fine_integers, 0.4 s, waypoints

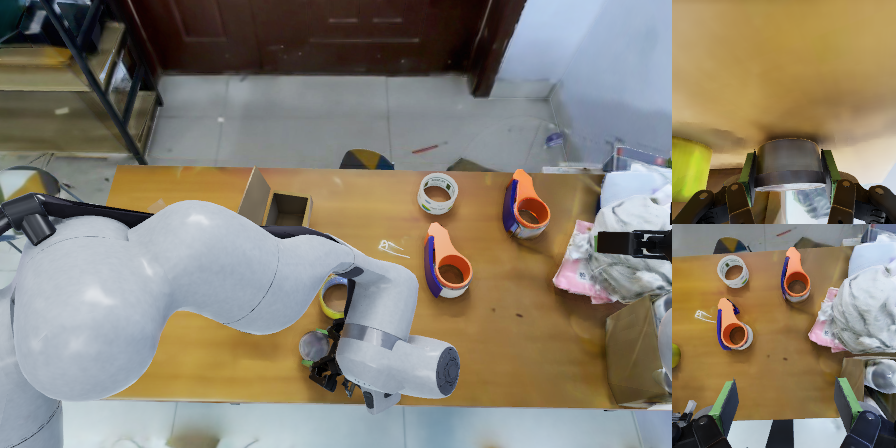R 349 -410 386, 46 2 -89, -2 -100 -3, 87. L 282 35 18, 25 59 -76, -92 39 -1, 60. Camera 69 -10 954, 47 1 -88, 2 -100 0
34903,-41038,38613,-30289,357,-7434,8681,28236,3544,1775,-13921,20843,5013,6041

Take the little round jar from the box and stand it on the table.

34897,-41042,38616,-30287,345,-7447,8756,28020,3525,1393,-13831,20954,5077,7920
